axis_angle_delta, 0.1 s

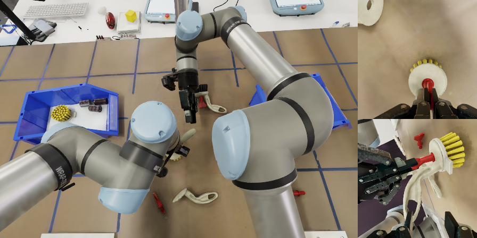R 472 -26 129, -96 -3 -28, 27 -33 -90, 45. L 382 44 105, 10 -2 -99, 48 88 3, 5. Camera 227 -10 687, 41 4 -91, -2 -100 -6

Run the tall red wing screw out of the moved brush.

right position: 0.1 -0.2 -0.1; rotation: 0.44 -0.76 0.48 0.7; gripper: 4.4
left position: -1.2 -2.1 0.0; rotation: 0.05 0.58 0.81 10.4; gripper: 0.0
